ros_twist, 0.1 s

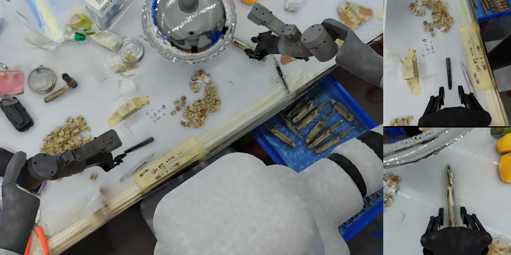R 379 -361 38, 54 25 -80, 42 -91 -1, 35. L 322 121 75, -7 -62 -78, -99 12 0, 29. Camera 107 29 1121, 15 -10 -98, -55 -83 0

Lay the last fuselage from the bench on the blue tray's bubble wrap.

right_twist: {linear: {x: 0.024, y: 0.018, z: -0.064}, angular: {x: -0.02, y: 0.03, z: -0.04}}
right_gripper: {position: 0.030}
left_twist: {linear: {x: 0.000, y: 0.000, z: 0.000}, angular: {x: 0.00, y: 0.00, z: 0.00}}
left_gripper: {position: 0.029}
